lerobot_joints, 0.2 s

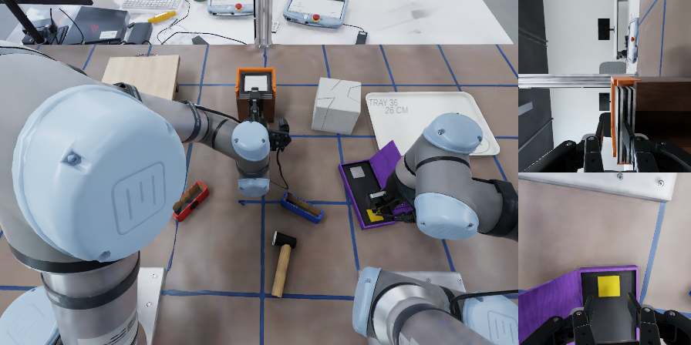R joints 75 -113 150 -127 -90 -205, 276 -310 69, 0 0 -100, -19 98 0, 44. L joints -120 -120 -110 -128 -121 270, 599 26 140, 100 1 0, 0 0 -100, 24. Camera 4 -2 725, 49 2 -87, 2 -100 -1
{"right_j1.pos": 75.2, "right_j2.pos": -113.1, "right_j3.pos": 149.6, "right_j4.pos": -127.3, "right_j5.pos": -89.8, "right_j6.pos": -205.4, "right_grip.pos": 54, "left_j1.pos": -120.4, "left_j2.pos": -120.5, "left_j3.pos": -110.5, "left_j4.pos": -128.2, "left_j5.pos": -121.4, "left_j6.pos": 270.0, "left_grip.pos": 30}

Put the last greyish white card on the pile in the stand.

{"right_j1.pos": 75.2, "right_j2.pos": -113.1, "right_j3.pos": 149.6, "right_j4.pos": -127.3, "right_j5.pos": -89.8, "right_j6.pos": -205.4, "right_grip.pos": 54, "left_j1.pos": -120.6, "left_j2.pos": -120.0, "left_j3.pos": -110.7, "left_j4.pos": -128.5, "left_j5.pos": -121.7, "left_j6.pos": 270.0, "left_grip.pos": 34}
